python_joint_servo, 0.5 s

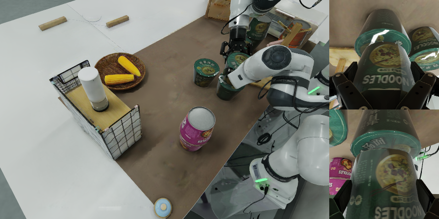R joints 12 34 31 -85 33 107 73, 425 176 173, -52 52 -68, -71 -71 0, 88. L joints 12 -44 -20 -162 -57 125 -90, 375 242 169, 28 -51 -81, 87 49 0, 88. Camera 250 923 755, 34 -44 -83, -72 -69 7
right.servo_j([0.210, 0.594, 0.539, -1.478, 0.574, 1.872, 1.281])
right.gripper.move(0.088)
left.servo_j([0.211, -0.774, -0.354, -2.822, -1.003, 2.177, -1.570])
left.gripper.move(0.088)

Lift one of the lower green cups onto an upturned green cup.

right.servo_j([0.219, 0.609, 0.533, -1.499, 0.572, 1.899, 1.268])
left.servo_j([0.183, -0.721, -0.367, -2.821, -1.052, 2.232, -1.545])
